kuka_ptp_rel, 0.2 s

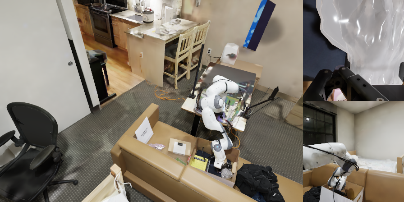R joints -18 82 35 -95 -35 164 -8, 555 267 94, -4 43 -90, -55 75 38, 70. Camera 1578 46 1680, -65 -36 -66, -48 87 0

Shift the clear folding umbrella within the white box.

PTP_REL {A1 1.04, A2 -6.47, A3 -2.92, A4 -3.64, A5 0.53, A6 -0.20, A7 7.78}
GRIP(31.2)
